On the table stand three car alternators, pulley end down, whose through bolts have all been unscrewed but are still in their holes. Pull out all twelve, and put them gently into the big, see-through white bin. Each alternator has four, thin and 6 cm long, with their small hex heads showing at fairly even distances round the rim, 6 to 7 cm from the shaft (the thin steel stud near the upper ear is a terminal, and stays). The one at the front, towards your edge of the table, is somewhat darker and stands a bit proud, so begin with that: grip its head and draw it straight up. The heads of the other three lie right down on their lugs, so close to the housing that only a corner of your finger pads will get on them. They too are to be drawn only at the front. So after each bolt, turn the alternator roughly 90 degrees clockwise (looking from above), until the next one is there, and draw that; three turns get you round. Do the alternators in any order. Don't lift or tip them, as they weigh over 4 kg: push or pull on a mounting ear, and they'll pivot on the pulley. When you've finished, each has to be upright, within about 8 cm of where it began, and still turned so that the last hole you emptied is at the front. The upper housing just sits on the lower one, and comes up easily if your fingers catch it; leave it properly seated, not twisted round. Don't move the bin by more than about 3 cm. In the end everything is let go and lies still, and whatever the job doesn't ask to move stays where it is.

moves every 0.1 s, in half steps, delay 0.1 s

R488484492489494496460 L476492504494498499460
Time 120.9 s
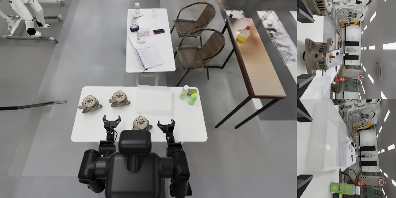C560 R545825392484520597599506515107e558789255 L434818400499496600600496500107e433794266

R479470481478486490460 L453486508486496500460
R464440470467476483460e590478495 L415468512478492500460e430492483
R453428459456470479460e604482529 L393462514471488499460e407490491
R444414457455464473460 L387450517470490503460
R442410459453464473464 L386452519470490503463
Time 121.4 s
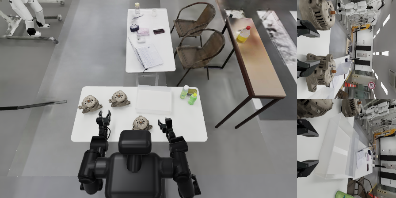C560 R537818384473550582595502530047e571786258 L416814403493517598600495508048e422792264

R440414457451462474479e536510691 L380446522472488503479e418484542
R442410455451462474491e604450746 L380444522472488501491e417482559
R468432477471470474500e600438696 L426458517486494502500
R459450452454490469500e599412700 L440462516490494502500
R444448430439506466500e585392713 L435478511482494499500
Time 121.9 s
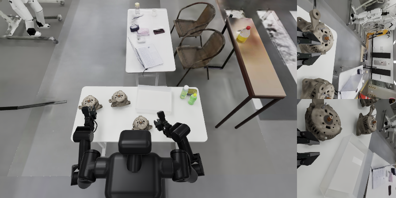C560 R524808377466573559589504546019e581785286 L392805407486540591599498516019e406789273

R432462408422524460500e594336742 L436476517488492502500
R432482386403538452500e577282775 L461494519494494503500
R463514374390548437500e545250776 L488506510
R506550379387554422500e501260747 L496502503
R554576414407552418500e487300687 L500500500
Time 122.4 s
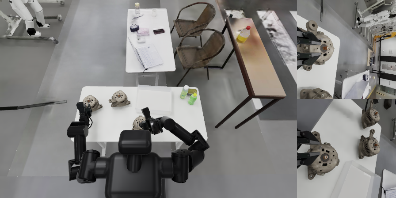C560 R493796365460584536587521545019e588768317 L383804409482547587598500520019e402788281

R579580452432546422500e480344631
R575554489466532443500e484396576
R535512516498508478500
R505496507
hold
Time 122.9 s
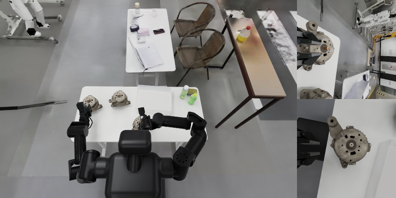C560 R501807356498600507598500521019e586746339 L383804409482547586598500520019e402788281

hold
hold
R491524508
R482548515
R482566511
R485570509498502498500e472498517
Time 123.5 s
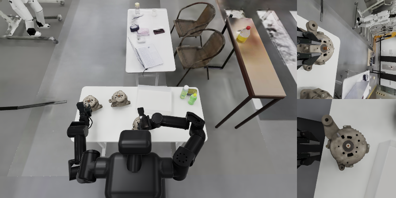C560 R499813359498600508598500521019e584747339 L383804409482547586598500520019e402788281

R492556501e481486517
R501534506
R501518504
R500510500
R498506498e496480511
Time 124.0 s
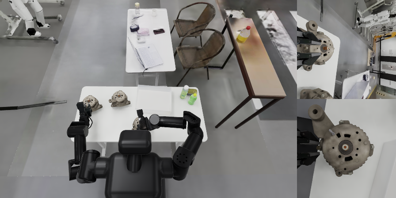C560 R498823360499600507598500520019e580746342 L383804409482547586598500520019e402788281

R498504498e496476513
R501498504502498500481
R498498500502498500481
R500500498500500500490
R500500500500500500491
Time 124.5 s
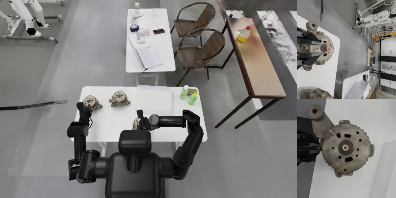C560 R498824360498600507598500520009e580744343 L383804409482547586598500520019e402788281

R500500500500500500491
R500498500500500500491
R500490500
R500482500
R498460502
R498444502e504458511
R496428503e507444515
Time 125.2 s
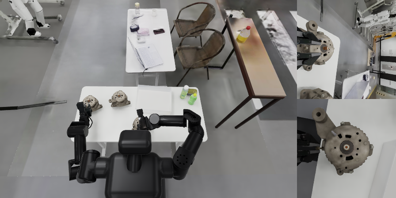C560 R498819359499600506598500520009e581741343 L383804409482547586598500520019e402788281

R499418504
R501416506
R499418506
R499452506e503458506
R497482507e499472504
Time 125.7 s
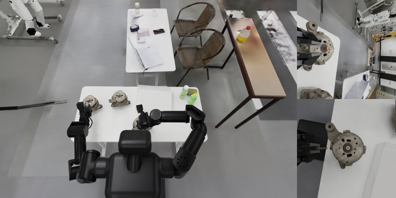C560 R498801359498600506598500520009e582731345 L383804409482547586598500520019e402788281

R501498504
hold
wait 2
R513502528504500501491
R528506556511500502491
R549512595516502501491
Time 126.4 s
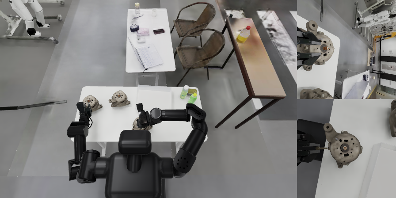C560 R500800365497599510598501521009e584727345 L383804409482547586598500520019e402788281

R558516614519502503491e524482488
R566516627521504503491
R568514628521504503491
R566516627521504503491
R566520625521502503491
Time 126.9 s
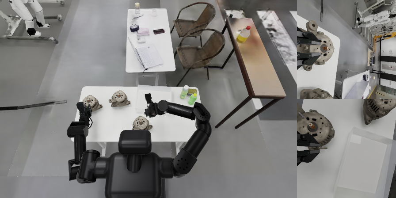C560 R514804396494596529598500521009e587726343 L383804409482547586598500520019e402788281

R557536622521502505491e496528499
R551550621523504504491e485540505
R532576604519502505491
R521590598519502503491
R510602583517502503491
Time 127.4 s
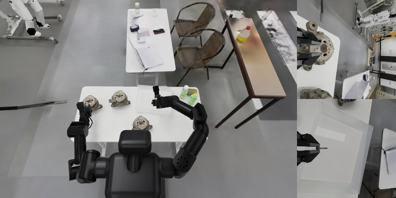C560 R525815424490588547598500520009e584731344 L383804409482547586598500520019e402788281

R504604572517502503491
R502596546508500501491
R498590525
R498564512e453546500
R496544503e471536495
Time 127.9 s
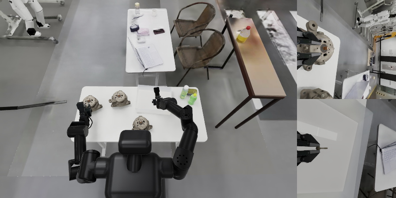C560 R526836439489583555598500520009e570743347 L383804409482547586598500520019e402788281

R495524497
R497510496
hold
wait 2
R498500500502500500514
R500500500502500500510
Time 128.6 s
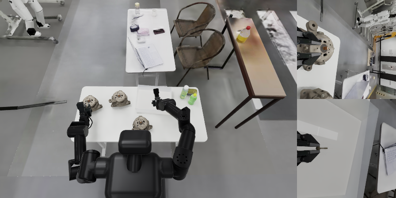C560 R526841439489583555598500520009e566747347 L383804409482547586598500520019e402788281

R500498498500500500508
R502492500
R501464492
R504438485
R513426455500480502500
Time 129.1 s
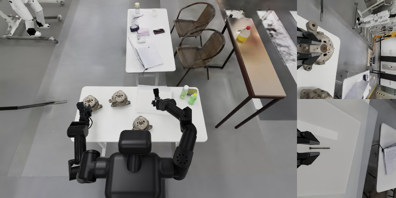C560 R525837438489583555598500520018e571745345 L383804409482547586598500520019e402788281

R522428423500458502500
R528452402502450500538
R521472397502448500538e596474443
R506502381500442500527e577490442
R495516375500440502509
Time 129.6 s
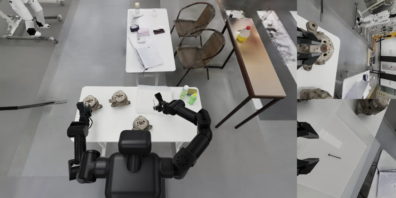C560 R528825416468582547582500557050e594736336 L383804409482547586598500520019e402788281

R485538365498438500500
R481544365498438500500
R480544371498442500500
R481544377498446500500
R487534409498462500500e512518478
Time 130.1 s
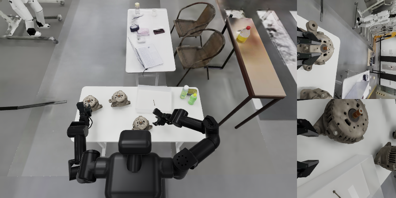C560 R523833385447581523538499592055e604736327 L383804409482547586598500520019e402788281

R491524437498474500500e507518483
R495512468498488500500
R498504488
R499502496
hold
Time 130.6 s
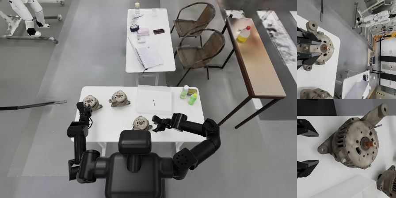C560 R521837374444582513523500597055e605738324 L383804409482547586598500520019e402788281

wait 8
R486518500
R474536500
R471540495
R478534492
R486518478500506500500
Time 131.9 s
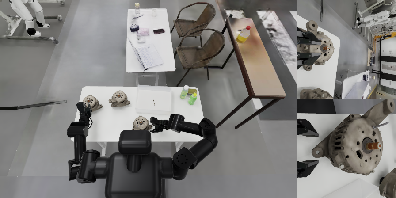C560 R517843373444582513523500597055e602741327 L383804409482547586598500520019e402788281

R494506465500514500500
R489500445497522496500
R480500430495528495500
R465500425493528493500
R457500424491528493500
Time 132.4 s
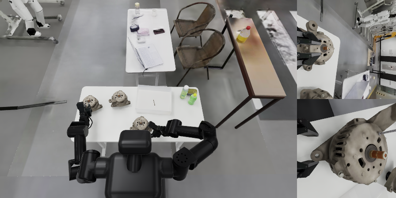C560 R514845364452584524542498591057e602745324 L383804409482547586598500520019e402788281

R446498432491526493500e475546498
R438496435491526493500e466554502
R428496445491528495500
R421496451489528496500
R419496463489528496500
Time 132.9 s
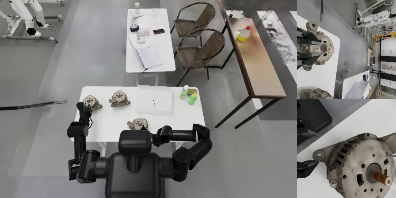C560 R503845350468590530566498575057e594755325 L383804409482547586598500520019e402788281

R416496474491528495500
R416496486491528495500
R414496494489528498500
R425496502492524499500
R437496509494522499500e437534499
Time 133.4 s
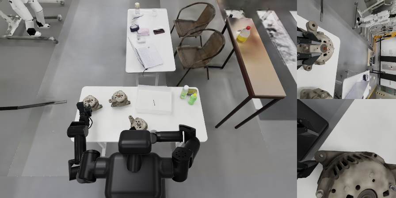C560 R485844346482594529583499556057e577767329 L383804409482547586598500520019e402788281

R453496512496518499500e449526498
R459496511496514501500
R488478500498508500500
R510458488
R523430492494514499500
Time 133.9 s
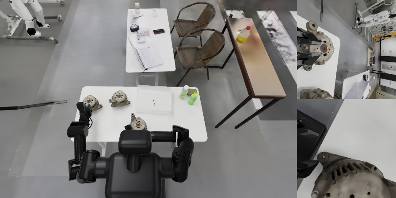C560 R477841346486595527589500546057e568771329 L383804409482547586598500520019e402788281

R527410502485528496500
R522412523481536497462
R524428532481540497462e511448543
R531446541483538497473e518426556
R539452552487532494491
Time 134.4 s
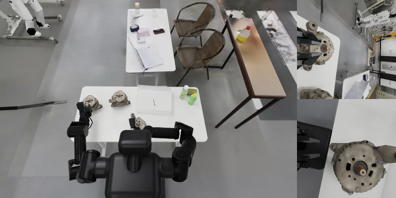C560 R485822347496599511599502517021e572765334 L383804409482547586598500520019e402788281

R530478548493522495500
R516502536497512496500e504462524
R507510517498506498500e501468520
R507500517
R501498508
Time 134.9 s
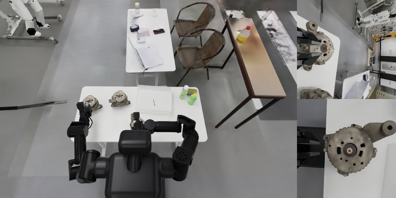C560 R489821353500600506600500506019e574756339 L383804409482547586598500520019e402788281

R501500504
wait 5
R501508506502502500500
R502516512502506500500
R503520506e498480512
R500520500e497472517
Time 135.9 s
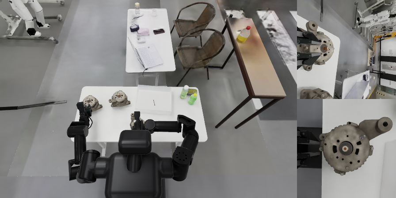C560 R489823355500600507600500503019e574755340 L383804409482547586598500520019e402788281

R503510504
R500506502
Re496476515
Re495468519
R502502500500498500480
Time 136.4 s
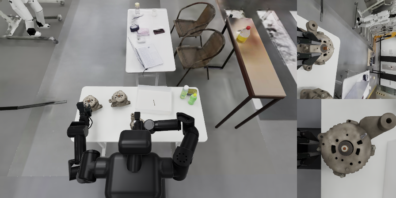C560 R489825355499600507600501502019e573750343 L383804409482547586598500520019e402788281

R502502500500498500480
R502502498500500500489
R502502498500500498491
R502502498500500498491
R502502498500500498491
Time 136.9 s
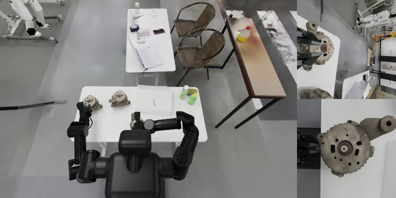C560 R489825356499600508600501503009e573748344 L383804409482547586598500520019e402788281

R502494498
R502484498
R500462498
R498444500e503450518
R498428500e504434522
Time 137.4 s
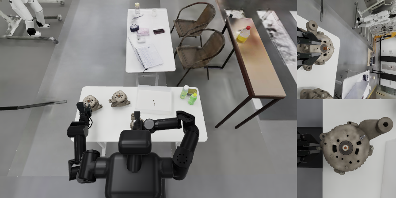C560 R489820355500600507600500502009e573746345 L383804409482547586598500520019e402788281

R501416504
R499416504
R497418505
R498452502e504456510
R499482504e501468506
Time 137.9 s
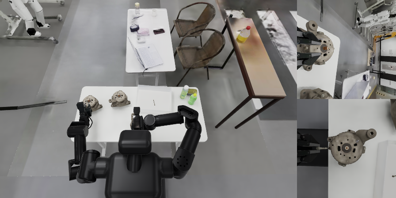C560 R489801355499600507600500502009e574734348 L383804409482547586598500520019e402788281

R502496502
hold
R497500496
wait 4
R518502525504498501492
R536502555509496503492
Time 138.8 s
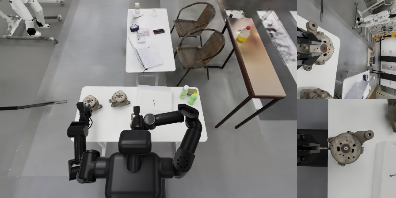C560 R489801356500600508600500504009e575730348 L383804409482547586598500520019e402788281

R565502597516498501492
R579502619520496501492e553460479
R586504627520498501492e549462478
R589500629522498500492
R588504627522496500492
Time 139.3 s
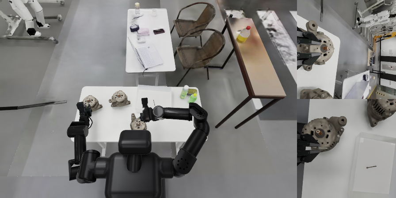C560 R505802381496597523600502510009e585724344 L383804409482547586598500520019e402788281

R586506627523496502492
R578524625523498502492
R571542622522498500492e501528496
R555574608520496501492e485548505
R539596599519496503492
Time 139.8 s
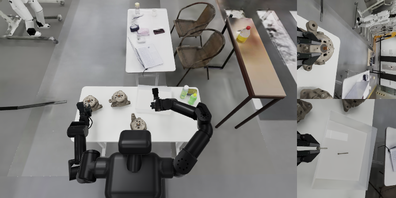C560 R523808414492590544599501516008e589725342 L383804409482547586598500520019e402788281

R528608582516494501492
R523612575516494499492
R513602551508498499492
R503594528
R496566515e462550500
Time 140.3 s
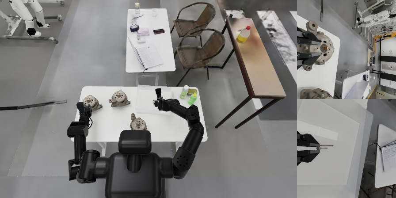C560 R529832434489583555598500520008e579738345 L383804409482547586598500520019e402788281

R499548504e477540496
R498526498
R497510496
hold
hold
